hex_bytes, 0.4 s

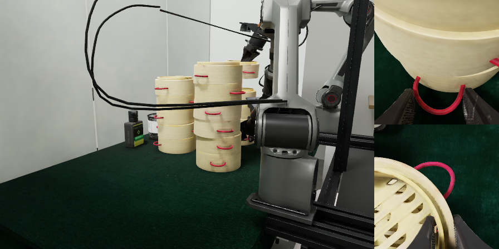R 216 3 1067, -44 86 26, 43 -5 90, 15. L 200 257 921, -23 69 69, 95 2 30, 41. Camera 289, 0 22 98, 100 0 0

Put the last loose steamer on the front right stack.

76475A7C183184B6C7FFF800800800800800800FFF
